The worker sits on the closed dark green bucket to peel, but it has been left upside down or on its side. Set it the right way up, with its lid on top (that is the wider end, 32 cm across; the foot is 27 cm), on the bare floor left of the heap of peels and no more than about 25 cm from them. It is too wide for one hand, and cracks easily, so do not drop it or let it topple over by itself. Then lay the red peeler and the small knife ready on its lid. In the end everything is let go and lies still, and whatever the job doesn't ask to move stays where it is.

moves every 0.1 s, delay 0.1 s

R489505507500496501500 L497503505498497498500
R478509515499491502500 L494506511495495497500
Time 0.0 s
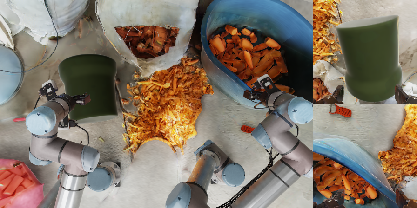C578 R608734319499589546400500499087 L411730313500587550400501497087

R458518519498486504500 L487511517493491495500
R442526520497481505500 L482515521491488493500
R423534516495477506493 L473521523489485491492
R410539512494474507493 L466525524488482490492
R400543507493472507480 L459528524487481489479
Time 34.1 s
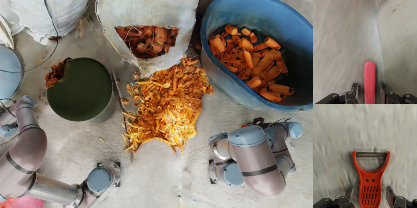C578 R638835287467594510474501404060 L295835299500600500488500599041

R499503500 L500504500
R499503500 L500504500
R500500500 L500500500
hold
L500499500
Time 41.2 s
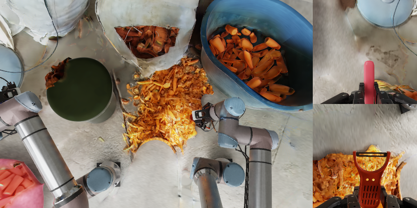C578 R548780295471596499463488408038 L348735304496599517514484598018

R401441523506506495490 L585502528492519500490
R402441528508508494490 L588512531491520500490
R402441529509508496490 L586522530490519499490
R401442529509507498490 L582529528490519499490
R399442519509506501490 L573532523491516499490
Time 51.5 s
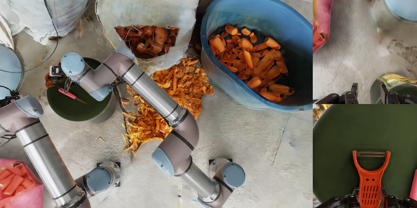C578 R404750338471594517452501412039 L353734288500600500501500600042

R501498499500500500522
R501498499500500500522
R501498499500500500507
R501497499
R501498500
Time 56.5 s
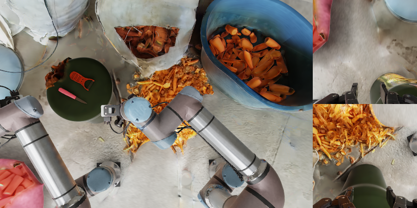C578 R461734295470594516455501411060 L353734287500600500501500600042

done
